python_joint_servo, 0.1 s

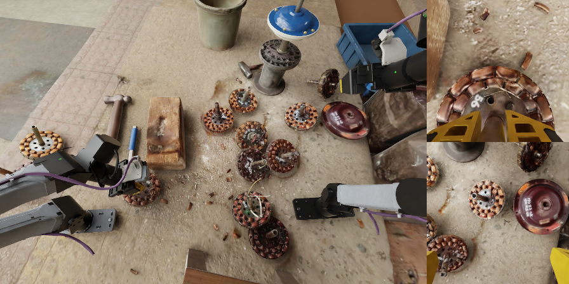R joints -12 76 97 -82 -5 -12, 275 -443 320, 48 -1 -88, 2 -100 2, 93. L joints -41 57 25 -36 27 37, 102 214 69, -4 -56 -83, -99 -9 10, 16. Camera -82 -3 716, 45 -4 -89, -6 -100 2
right.servo_j([-0.204, 1.333, 1.690, -1.438, -0.088, -0.204])
right.gripper.move(0.093)
left.servo_j([-0.715, 0.999, 0.440, -0.628, 0.463, 0.643])
left.gripper.move(0.016)

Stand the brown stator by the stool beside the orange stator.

left.servo_j([-0.730, 0.946, 0.515, -0.741, 0.463, 0.621])
left.gripper.move(0.000)
